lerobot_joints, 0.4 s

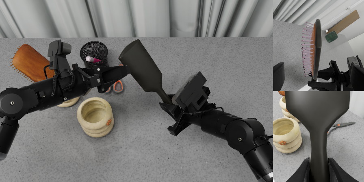R joints 22 74 -68 38 41 -49, 319 -80 212, 53 65 -54, 77 -63 1, 23. L joints -17 80 -88 -60 49 9, 340 55 326, 49 -83 -27, -44 -51 74, 81. Camera -1 -4 861, 48 1 -88, 0 -100 -1
{"right_j1.pos": 22.0, "right_j2.pos": 74.0, "right_j3.pos": -68.5, "right_j4.pos": 37.9, "right_j5.pos": 40.6, "right_j6.pos": -49.0, "right_grip.pos": 23, "left_j1.pos": -17.3, "left_j2.pos": 80.3, "left_j3.pos": -88.2, "left_j4.pos": -59.6, "left_j5.pos": 49.1, "left_j6.pos": 8.9, "left_grip.pos": 81}

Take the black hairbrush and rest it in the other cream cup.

{"right_j1.pos": 22.0, "right_j2.pos": 74.0, "right_j3.pos": -68.5, "right_j4.pos": 37.9, "right_j5.pos": 40.6, "right_j6.pos": -49.0, "right_grip.pos": 0, "left_j1.pos": -23.8, "left_j2.pos": 86.6, "left_j3.pos": -91.7, "left_j4.pos": -55.9, "left_j5.pos": 41.1, "left_j6.pos": 6.8, "left_grip.pos": 66}
